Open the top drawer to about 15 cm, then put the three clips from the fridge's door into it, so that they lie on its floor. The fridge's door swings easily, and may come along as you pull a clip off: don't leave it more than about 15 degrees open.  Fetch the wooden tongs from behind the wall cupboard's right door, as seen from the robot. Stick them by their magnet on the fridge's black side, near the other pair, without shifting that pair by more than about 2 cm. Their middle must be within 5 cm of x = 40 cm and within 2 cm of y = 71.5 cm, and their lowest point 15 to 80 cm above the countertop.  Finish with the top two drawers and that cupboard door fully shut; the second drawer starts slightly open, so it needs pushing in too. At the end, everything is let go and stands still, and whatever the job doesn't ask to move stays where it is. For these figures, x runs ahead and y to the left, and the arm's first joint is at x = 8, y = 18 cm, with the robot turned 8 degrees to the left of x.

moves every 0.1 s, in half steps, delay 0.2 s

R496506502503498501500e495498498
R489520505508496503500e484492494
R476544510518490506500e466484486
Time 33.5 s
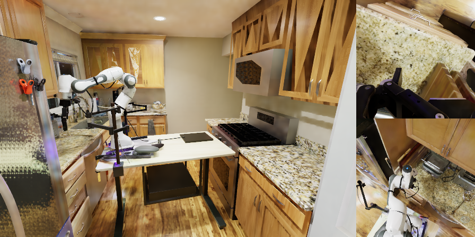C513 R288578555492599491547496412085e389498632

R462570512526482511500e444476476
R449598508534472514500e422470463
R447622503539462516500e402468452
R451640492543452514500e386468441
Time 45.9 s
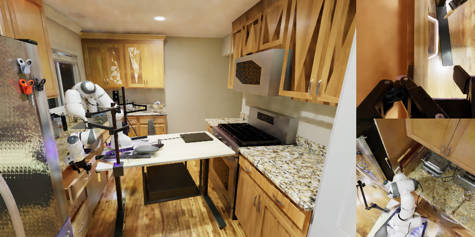C513 R321677536490594533599506512055e318516576

R498474512
R500492515
R499500513
R498502510
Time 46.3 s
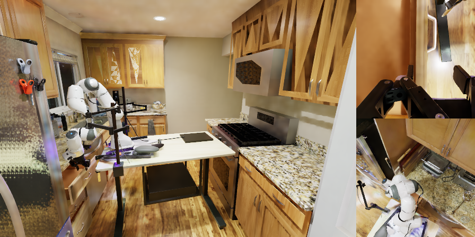C513 R321669534489594532599507513055e322511581

R498502505
hold
hold
hold
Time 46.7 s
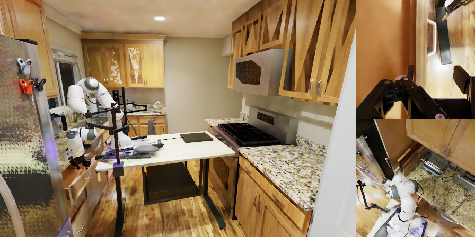C513 R321669536489594533599507513055e322511581

R500502496
R500502496
R500502496
R500502496
R498502496
R498502496
R495476493496510502500
R491450489493522503500
R483414485488534507500
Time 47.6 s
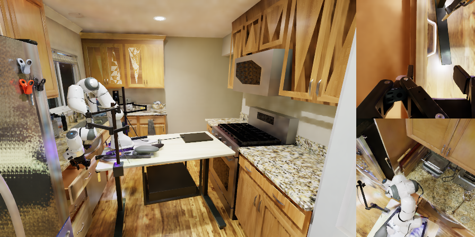C513 R321669535489594533599507513055e322510581

R473382483483542511500
R469362487482546514500
R468352496481546517500
R468352502484546518500
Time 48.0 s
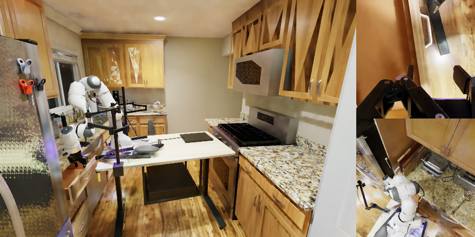C513 R320659530496596529600506494055e326506587

R468354507484546520500
R468358507484548520500
R467360505483548520500
R469362504482548519500
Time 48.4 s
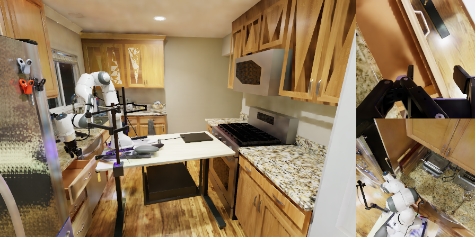C513 R317639526499598522594508468055e342496597

R468362502482550519500
R468362501482552519500
R468360496482554519500
R472354490480554519500
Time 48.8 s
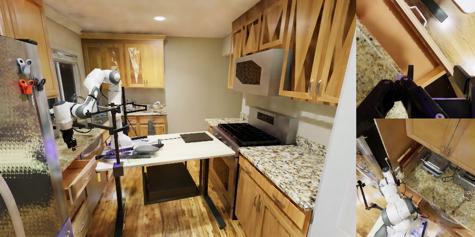C513 R314620524498599514583509446055e359492607

R479348485479556517500
R488342481478554520500
R493336479476552521500
R503334477475546523500
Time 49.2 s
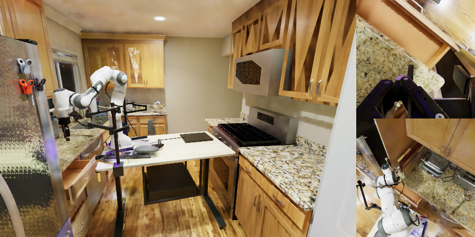C513 R310599521493600505566508426055e372492614

R510334476474542526500
R517336478475536528500
R523338477476534530500
R529340475476528532500
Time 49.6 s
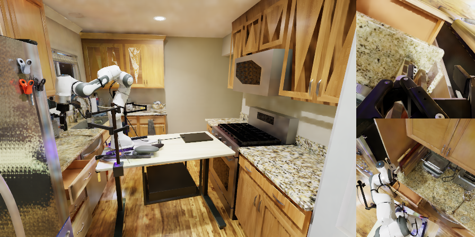C513 R310576516483598496549505413055e383495620

R532342473477524533500
R537344474479518537500
R539346473480514541500
R543346473483510542500
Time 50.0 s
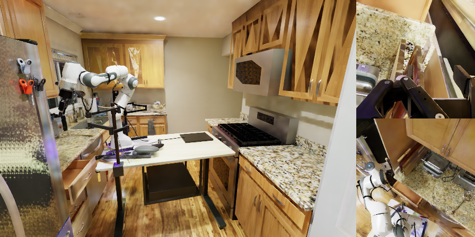C513 R316553511469594487539500408055e392499625

R545348472484508544500
R547348472484506544500
R546348470482504545500
R544350460482504545500
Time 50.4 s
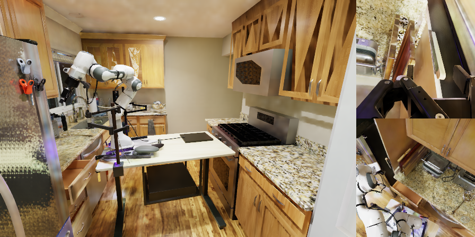C513 R324531505451585479538499408055e399503628

R542352450481506547500
R539360434481506547500
R538366421480506545500
R530384416480504541500
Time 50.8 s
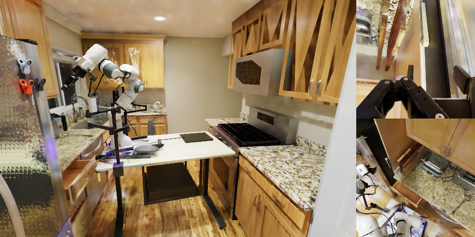C513 R334511499435571471541500409055e404506627

R522398413481504536500
R514414409482502534500
R512424406480502530500
R513432408481500527500
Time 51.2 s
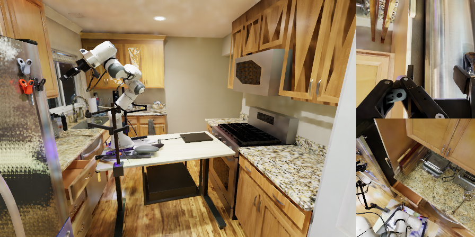C513 R341498487423555468540502408055e407508618

R512436406480500526500
R514438403482498525500
R514440403482498525500
R513442401482498525500
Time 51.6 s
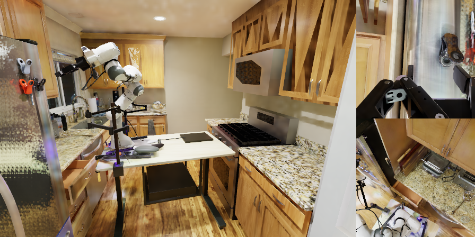C513 R345492474417544465540503408055e408510608

R514442403480500526500
R514442409480500526500
R510446431483500522500
R512448441484500520500
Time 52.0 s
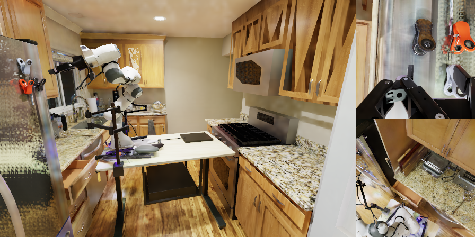C513 R348489460414535462541503409055e407512597

R511450450484500518500
R514450455485498517500
R512452460485498515500
R509456466487498514500
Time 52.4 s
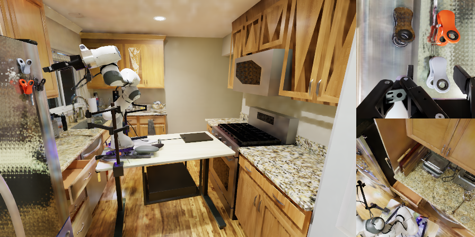C513 R349487452412528461541503409055e406516588

R507458471486498513500
R506458474488498512500
R506460474488498512500
R506460474488498512500
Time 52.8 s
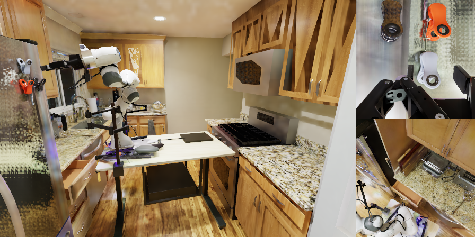C513 R350486447411524461541503409055e406518583

R508462477488500512500
R506464482489500509500
R506466489488500507500
R504466494490500506500
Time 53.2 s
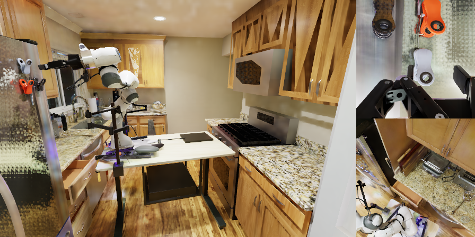C513 R351485444411521460541503409055e405519581

R504468498489500505500
R504470500491498504500
R504472500491498504500
R503474501493500503500
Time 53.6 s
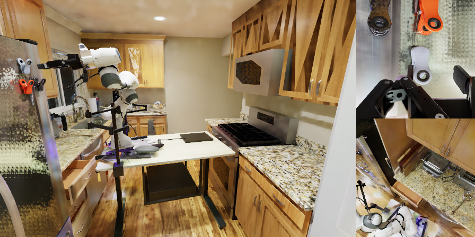C513 R351484443410520460541503409055e404520579

R500478500495500504500
R498484501
R496492502
R497496499
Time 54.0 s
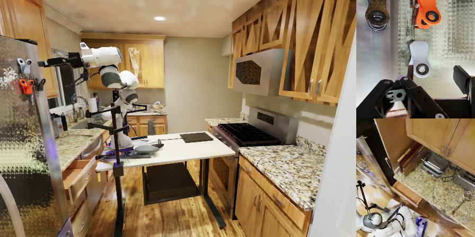C513 R352481443410517460541501409055e404520579

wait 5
R478510505500502500500
R457520512498506501500
R430526503498506501500
R414530497498506501500
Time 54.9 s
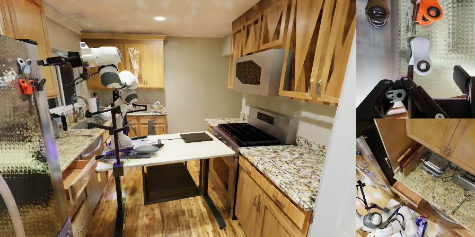C513 R350480443410516460540501409055e404520579

R422528494
R433522491
R448516489
R469512493500502500495
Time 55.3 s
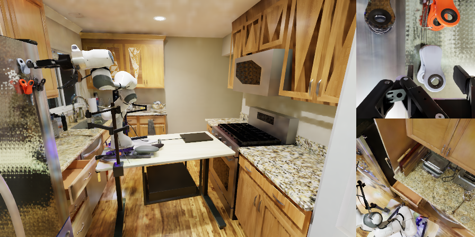C513 R339483442409515462538500408055e403520578

R485512495500502500495
R497512497502500499460
R499510498500500500460
R497508499500500500460
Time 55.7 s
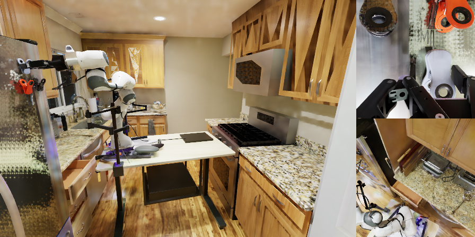C513 R334484441408515463537500407048e402520576

R498508501500500500463
R496508502499502498465
R496508502499502498465
R496508502501500497466
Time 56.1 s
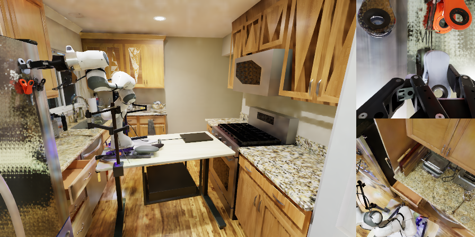C513 R334484441408515463538500407034e402520576

R494508502
R494508502
R494508502
R494506502
R513494510
R529480518
R550464527
R569448536
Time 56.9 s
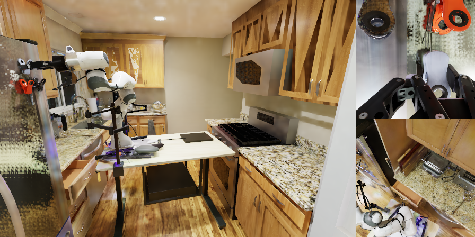C513 R334485441408515463538500407033e402520577

R565448531500500500469
R551456522501500502470
R532468515503500503470
R517474510
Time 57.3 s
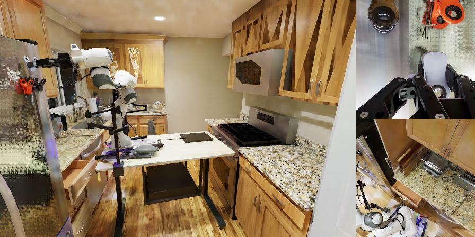C513 R340482444409516463538498407030e403519579

R513474510504502505490
R513474510504502505490
R514476507
R510482504
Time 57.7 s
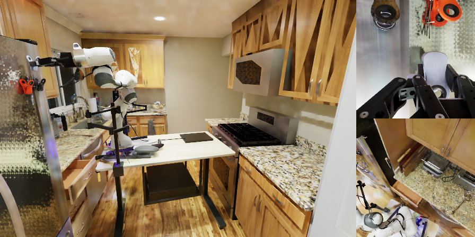C513 R342481445409517463537499407030e403519579

R504490500
R499496498
hold
hold
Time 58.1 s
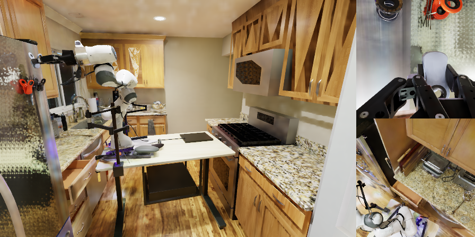C513 R343478446408516463537500407030e403519579

R501504497
R504506498
R504506498
R504506498
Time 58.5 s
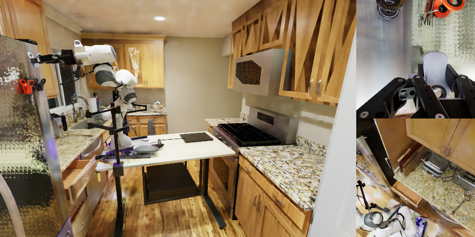C513 R343477446408515464537501407030e402519578

R504504498
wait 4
R496512528501500491490
R494522557505498485490
R492532579506498478490
R492540594508496473490
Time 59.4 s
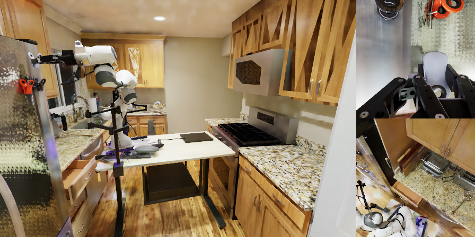C513 R343478446408515464536501407030e403519580

R490548600511496469490
R487554599514494470490
R484558596515494470490
R483560594515494470490
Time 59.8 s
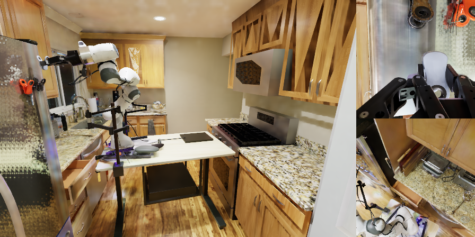C513 R343480459410525465536499407030e406514591

R484560591514494470490
R483564588514494470490
R483570588514494470490
R481570584514494470490
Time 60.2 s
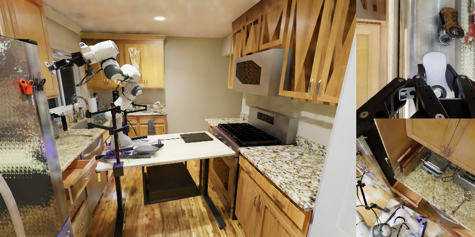C513 R341485473414538466536499407030e406509605

R477576579514496470490
R475580575514496470490
R473582570513496473490
R470586563513498473490
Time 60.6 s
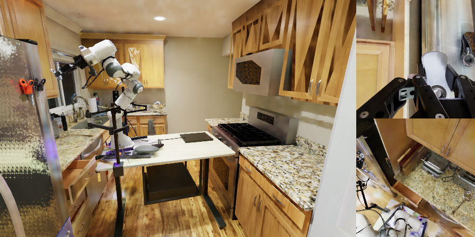C513 R338493486421552468536499407030e404506616

R470590558512498471490
R470592554512498471490
R468594548512498471490
R468596542512498471490
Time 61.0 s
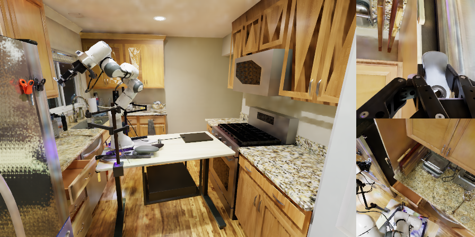C513 R333504495428564472536499407030e402504624

R468596537511498474490
R466598534511498474490
R467600531510498472490
R467598529508498473490
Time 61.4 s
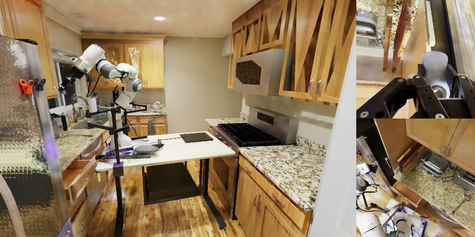C513 R328516501438575477534499406030e399503627

R466596527508498473490
R467596525508498473490
R468594522507498475490
R468596522507498475490
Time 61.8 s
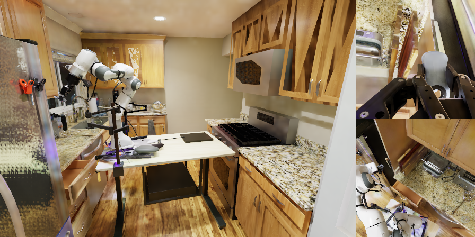C513 R322530506448584482533500405030e396501628

R471598523505498476490
R471596523506498478490
R473596522504498479490
R473596524505498481490
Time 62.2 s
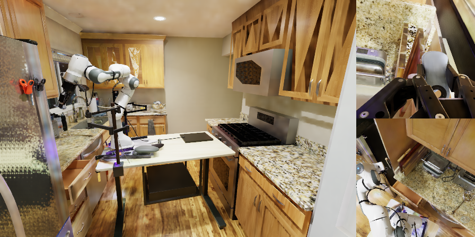C513 R317543510459590488531501405030e392499628

R475596523505500481490
R476596525505500481490
R478598525506500482490
R480596524504500483490
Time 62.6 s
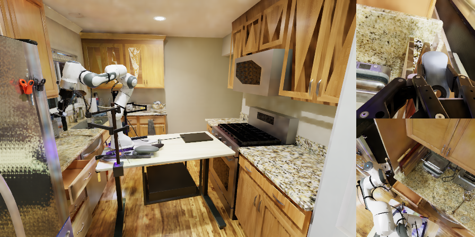C513 R313556515468595493529503404030e388497627

R480598526505500485490
R480600526505502485490
R483598527505502487490
R483598527505502487490
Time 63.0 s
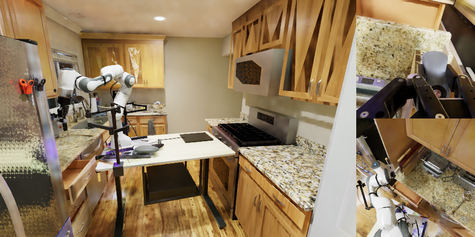C513 R309569519476597498528505404030e383495625

R484598529506502489490
R482598529504502490490
R481598532505502491490
R482600534506504493490
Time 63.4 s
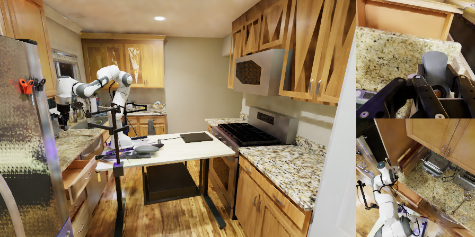C513 R307582523483599503526508404030e379494622

R482598536506504493490
R482598536507504495490
R483598537508504499490
R483596537509504501490
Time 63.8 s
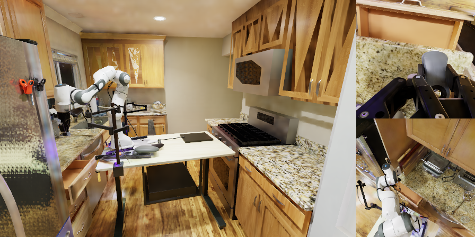C513 R305596528489599507524510403030e374493619

R485598537509504501490
R487600536510506502490
R489600535510508502490
R491600536510508502490
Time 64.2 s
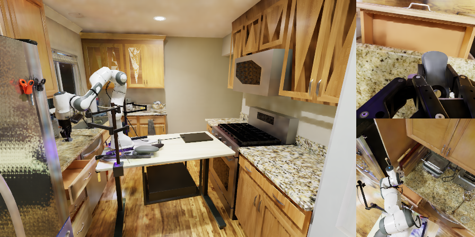C513 R303609534492599512523514404030e368492615

R491602536510508502490
R493600535510508502490
R493602535510508502490
R495602535510508502490
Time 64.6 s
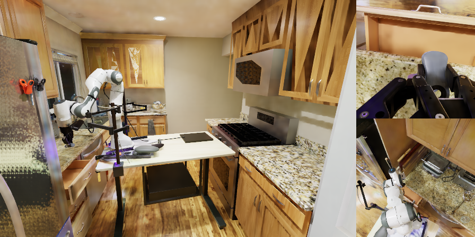C513 R301622539494598518520519404030e360492610

R496600532510508502490
R499602529507508501490
R501604528506508500490
R502604525506506500490
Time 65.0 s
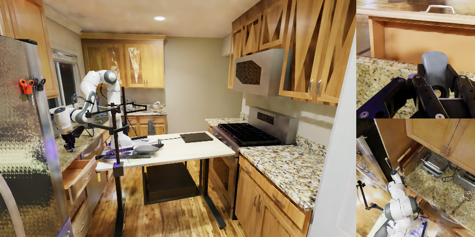C513 R300636545494597525517526405030e349493605

R501606523504506500490
R501608519504506498490
R501596513502506499490
R502590504
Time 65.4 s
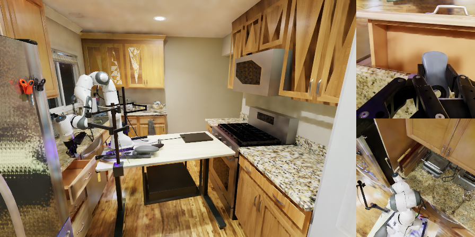C513 R299649550495595530515530406030e336497600

R503588497
R505586491
R508588488
R508590488
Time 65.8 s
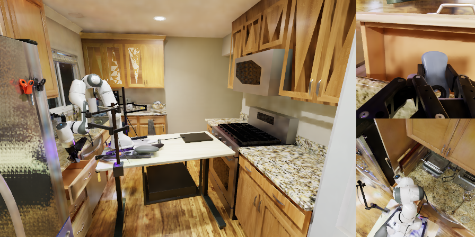C513 R298662553496595531514531406030e323503595

R506590489
R505590491
R505590491
R505590491
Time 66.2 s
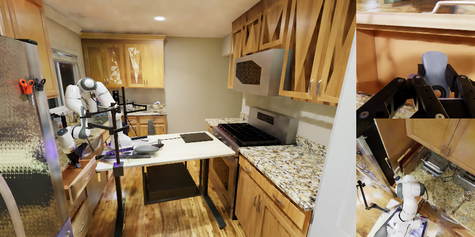C513 R298673553496595531514532406030e315511589

R505584491
R507568491
R507556491
R507546491
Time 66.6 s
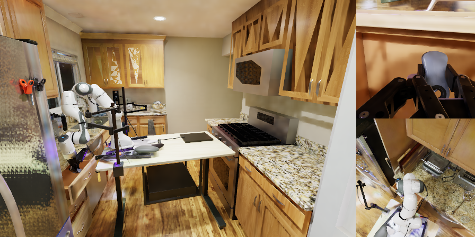C513 R298685553497595532513532406030e308519583

R506540493
R507536495
R507532497
R509526496
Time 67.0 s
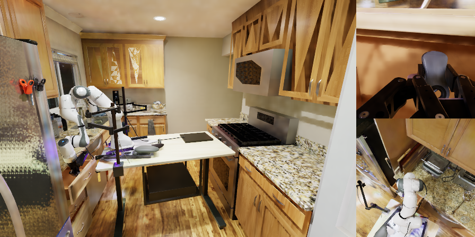C513 R298691552497595532513532406030e305525580

R509524496
R509522496
R509522496
R509518496
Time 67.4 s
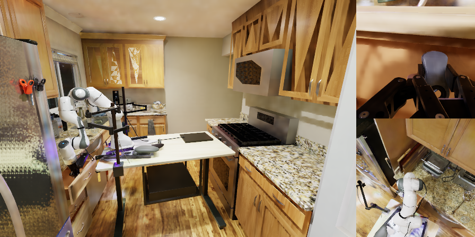C513 R297695552497595532513532406030e304528578

R509512496
R510508498
R510504498
R510504498
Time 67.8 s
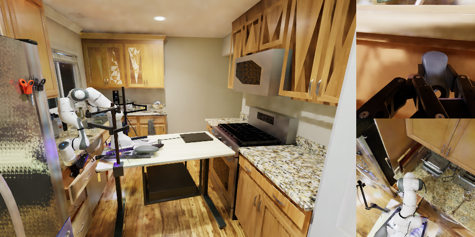C513 R297696552497595532513532406030e304529577

R510504498
R511502500
R510502502
R506498504
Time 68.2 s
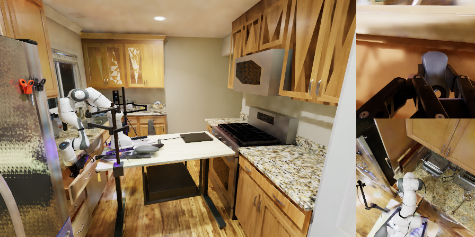C513 R298697551496595531513531406030e304530577

R504498505
R502496504
R499496503
R499496503
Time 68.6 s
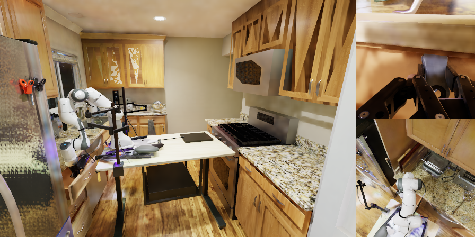C513 R299698551496595530513531406030e304530576

R498496501
R498496501
R498496501
R498496501
R498496501
R498496501
R500496500
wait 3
R500500500502500499520
